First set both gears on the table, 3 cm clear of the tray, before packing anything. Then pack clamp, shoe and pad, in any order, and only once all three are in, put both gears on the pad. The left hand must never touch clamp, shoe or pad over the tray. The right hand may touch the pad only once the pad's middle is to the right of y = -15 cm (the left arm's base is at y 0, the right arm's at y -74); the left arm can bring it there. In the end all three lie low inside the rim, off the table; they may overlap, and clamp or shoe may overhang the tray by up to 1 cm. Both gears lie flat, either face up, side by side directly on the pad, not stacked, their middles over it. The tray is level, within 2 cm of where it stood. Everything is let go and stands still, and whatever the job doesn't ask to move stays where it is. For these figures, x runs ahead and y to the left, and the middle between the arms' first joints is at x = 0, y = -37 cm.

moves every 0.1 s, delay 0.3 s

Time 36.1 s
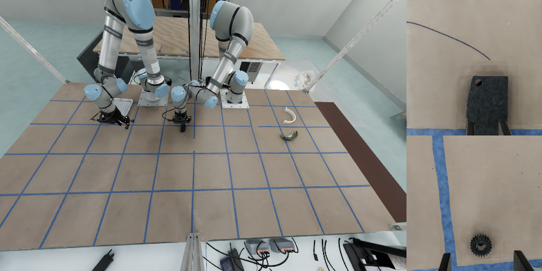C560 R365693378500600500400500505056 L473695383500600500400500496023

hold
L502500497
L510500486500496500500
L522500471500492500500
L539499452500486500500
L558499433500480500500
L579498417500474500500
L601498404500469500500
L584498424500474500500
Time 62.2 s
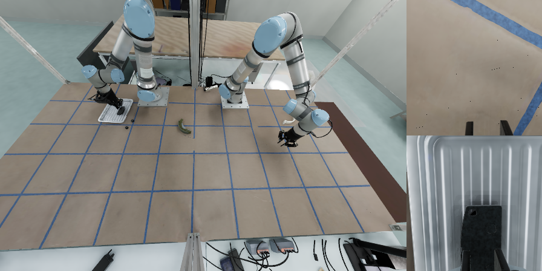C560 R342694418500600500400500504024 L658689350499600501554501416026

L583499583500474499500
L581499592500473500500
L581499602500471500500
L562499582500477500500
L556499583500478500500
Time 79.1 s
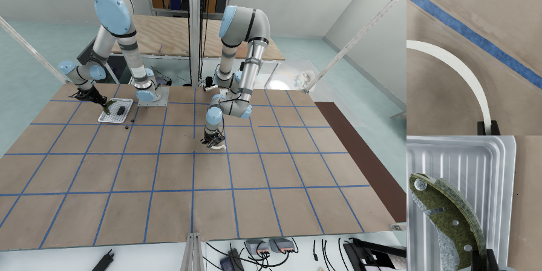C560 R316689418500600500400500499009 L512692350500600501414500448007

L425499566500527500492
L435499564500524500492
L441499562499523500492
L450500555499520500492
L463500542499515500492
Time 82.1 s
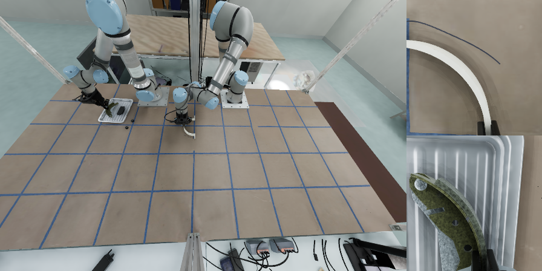C560 R316696418500600500400500499009 L474697382500600500400500492007

R500494500500500500509 L500495500500500500510
R500489500500500500513 L500489500500500500511
R500485500500500500506 L500484500500500500507
R499483500500500500508 L500480500500500500540
R499482500500500500508 L500477499500500500540
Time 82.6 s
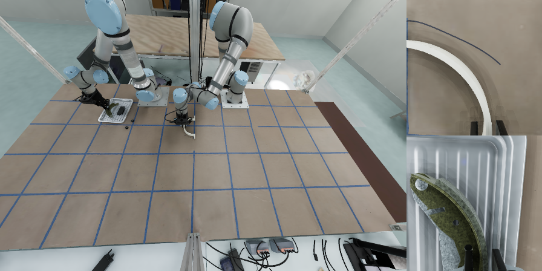C560 R316696418500600500400500499018 L475698383500600500400500492017

R499486500 L500482499500500500540
R499490500 L499486499500500500540
R499493500 L499491499500500500540
R499496500 L499494499500500500533
R500497500 L499496499500500500526
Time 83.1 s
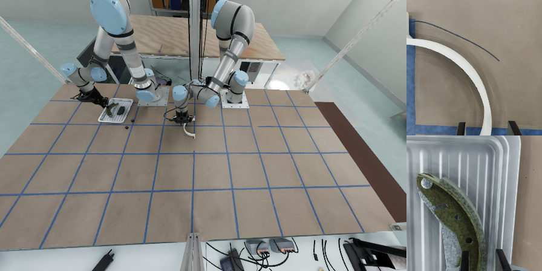C560 R316691418501600500400501499026 L475692383500600500400500492058

R500499500 L499496499500500500523
L499497499500500500512
L500498499
hold
hold
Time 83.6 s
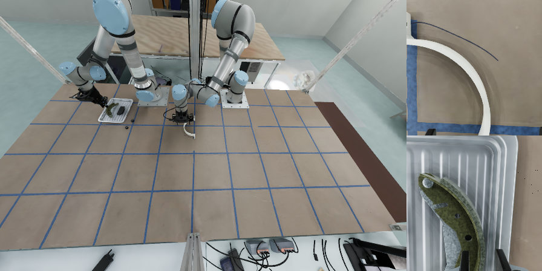C560 R316690418500600500400500499026 L475691383500600500400500492088

hold
hold
L506499495500498500500
L523494481500494500500
L549487462500487500500
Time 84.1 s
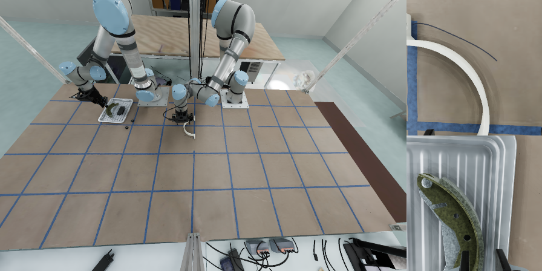C560 R316690418500600500400500499026 L475691382500600500400500492088

L580480443500480500500
L612473430500473500500
L595477443500477500500
L614474443500473500500
L629472448500470500500
L606478461500476500500
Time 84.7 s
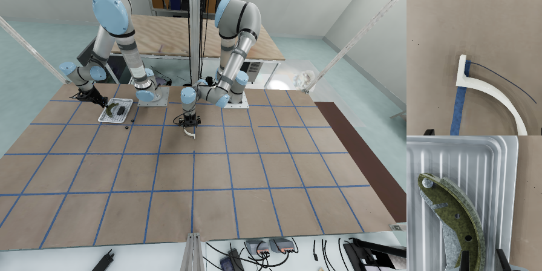C560 R316690418500600500400500499026 L495685368500600500403500475088

L620476465500473500500
L624477474500472500500
L598482483501478500500
L599482489501477500500
L588485495501480500500
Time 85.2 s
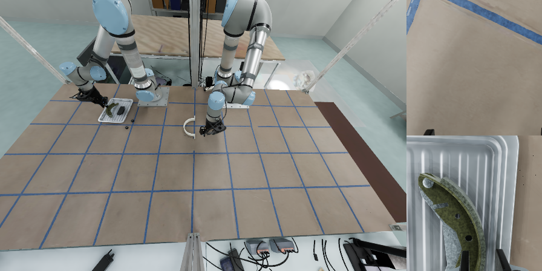C560 R316690418500600500400501499026 L529678354500600500414500450088

L572488498500483500500
L551492500500488500500
L531496501500493500500
L516498502500496500500
L507500502
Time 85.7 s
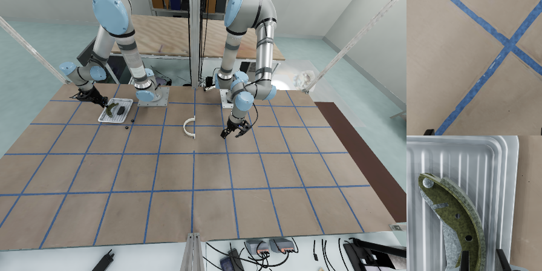C560 R316690418500600500400500499026 L557672351500600500427500432088

L503501502
L501501501
hold
hold
R501500498
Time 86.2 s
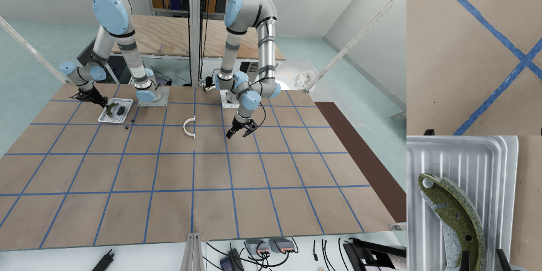C560 R316690418500600500400500499026 L560672352500600500429500430088

R504500491
R509500480
R516500467
R525500453
R535501440
R547501429500499500500
R560501420
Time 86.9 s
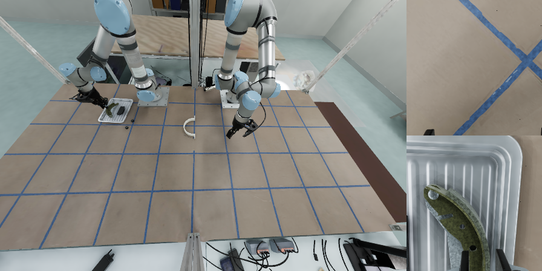C560 R319690413500600500400500499026 L560672352500600500429500430088

R573501414
R587500411500498500500
R602500411
R583500433
R594501437
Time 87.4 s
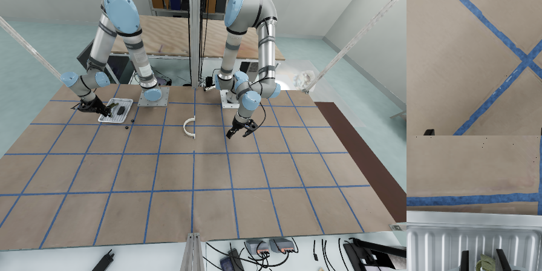C560 R338690387500600500400500498026 L560672352500600500429500430088

R606501442501498500500
R625501444
R602500458
R614500465
R624500474500498500500
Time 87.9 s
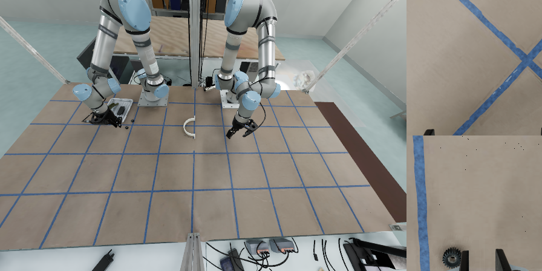C560 R365690368500600500400500496026 L560672352500600500429500430088

R600500482
R614500489
R623500498
R636499508
R609500510
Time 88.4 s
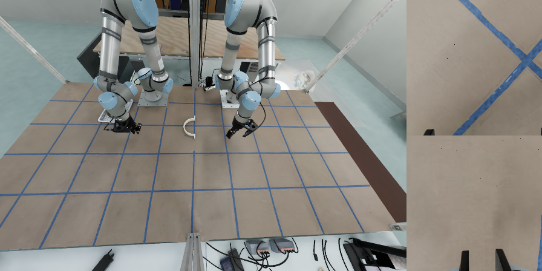C560 R398690359500600500400500495026 L560672352500600500429500430088

R611500519500499500500
R610500528
R614499537500498500500
R614499544
R606499549
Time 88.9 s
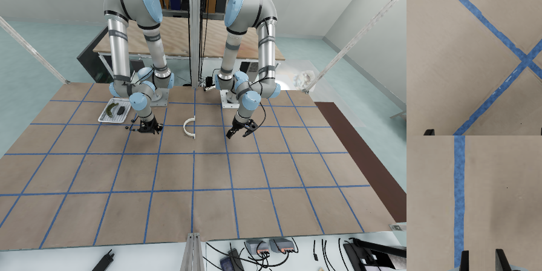C560 R434689362500600500400500494026 L560672352500600500429500430088

R594499550
R578500547
R562500540501499500500
R544500531
R527500520
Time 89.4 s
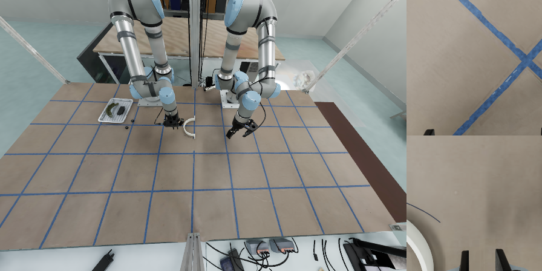C560 R466689375500600500400500493026 L560672352500600500429500430088

R515501512
R508501507
R504501504
R502501502
R501501502
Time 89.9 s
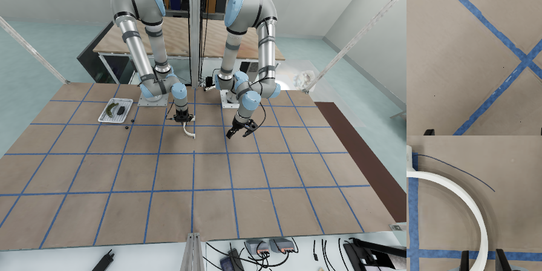C560 R476688382500600500400500492026 L560672352500600500429500430088

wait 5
R496504500
R493508500
R492513500
R491516499
R493518499
R495518499
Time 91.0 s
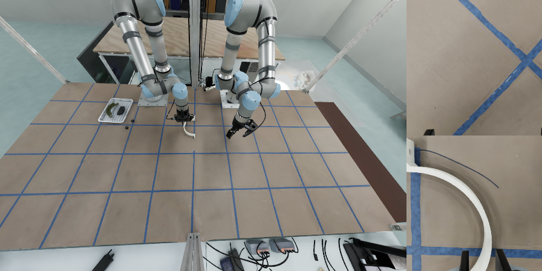C560 R476690383500600500400500492026 L560672352500600500429500430088

R497515500
R498514500
R499513500
R499511500
R499510499
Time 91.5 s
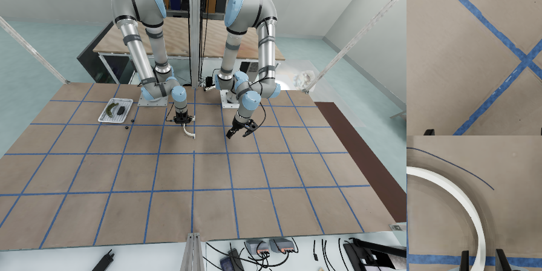C560 R474695383500600500400500492026 L560672352500600500429500430088

R499508499
R500506499
R500504500
R500502500499500500474
R500500500499500500474
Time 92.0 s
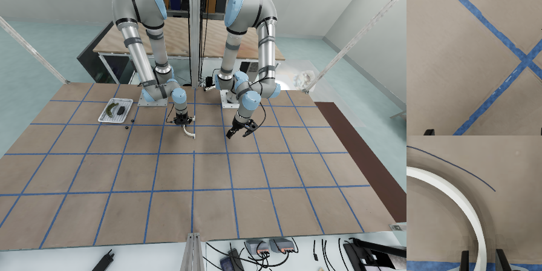C560 R474698383500600500400500492026 L560672352500600500429500430088

R499500500500500500474
hold
R499496500500500500485
R499492500500500500493
R500488500500500500493
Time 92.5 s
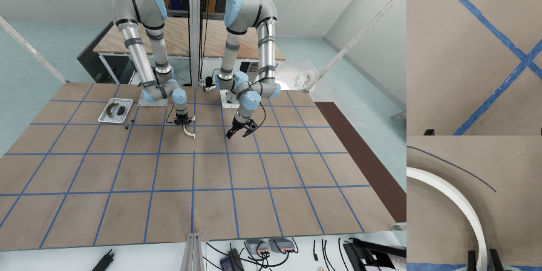C560 R474698383500600500400500492008 L560672352500600500429500430088

R500485499500500500493
R500483498
R500482498
R500486498
R500490498
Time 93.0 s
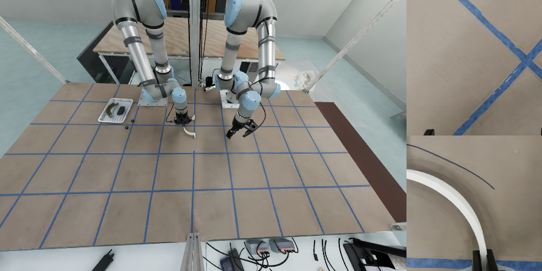C560 R474695383500600501400500492007 L560672352500600500429500430088

R500494498
R500496498
R500498499
hold
hold
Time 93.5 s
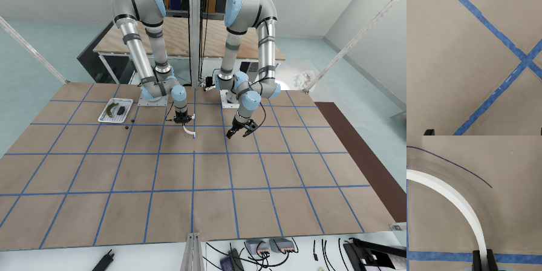C560 R474692383500600501400500492007 L560672352500600500429500430088

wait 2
R498501498
R491500494
R479500487
R464499479
R447498472
R431497467500501500493
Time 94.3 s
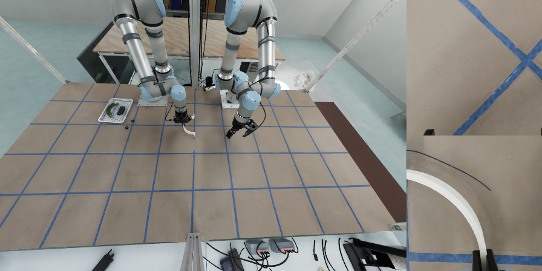C560 R473692382500600500400500492007 L560672352500600500429500430088

R415497464
R400497464500502500493
R386496467
R374496474501503500493
R401497483
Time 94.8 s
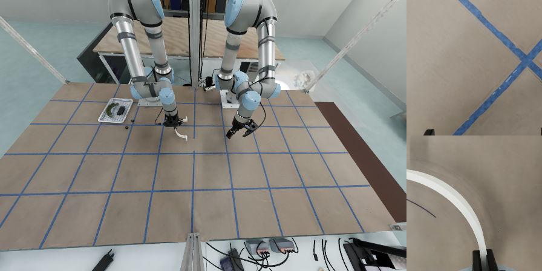C560 R454691371500600500400500492007 L560672352500600500429500430088

R394497491
R387496499
R374496508500502500493
R399497510
R393497520
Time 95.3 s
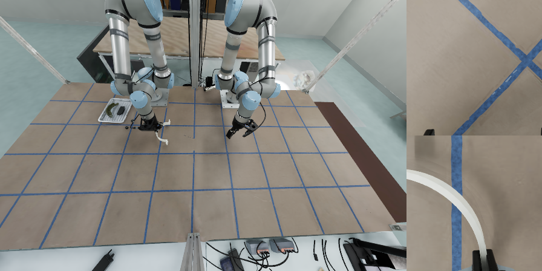C560 R421690364500600500400500495007 L560672352500600500429500430088

R391497530500502500493
R382496542
R378496555501503499493
R407497546
R412498554
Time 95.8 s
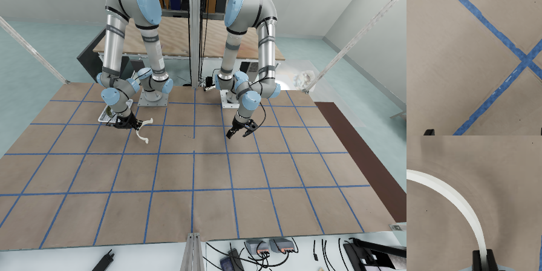C560 R386688368499600500400499496007 L560672352500600500429500430088

R418498561
R419498570500502500493
R422498577
R429498580499502500493
R439499579
